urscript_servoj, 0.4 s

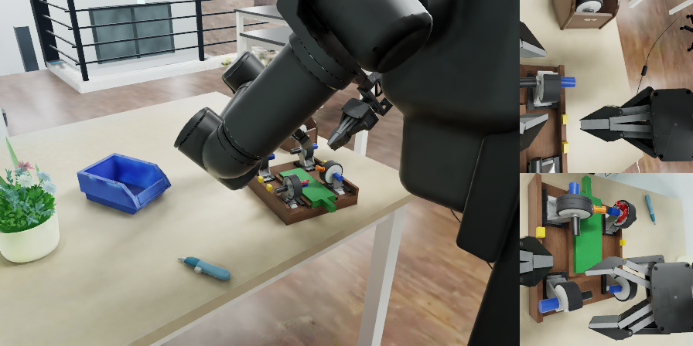R joints -7 -61 30 -122 -26 28 42, 346 -138 105, 14 73 -67, 98 -19 -1, 0. L joints -40 22 -56 -101 -7 42 -64, 410 -74 112, -5 -64 -77, -98 17 -7, 62. Camera -322 627 551, 69 -54 -47, -62 -79 0
servoj([-0.1308, -1.0663, 0.5302, -2.1247, -0.4458, 0.4863, 0.7392]) # right
rq_move(255) # right
servoj([-0.6925, 0.3778, -0.9689, -1.7569, -0.1167, 0.7264, -1.1204]) # left
rq_move(106) # left

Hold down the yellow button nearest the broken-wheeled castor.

servoj([-0.6746, 0.3727, -0.9683, -1.7267, -0.1159, 0.6968, -1.1007]) # left
rq_move(107) # left
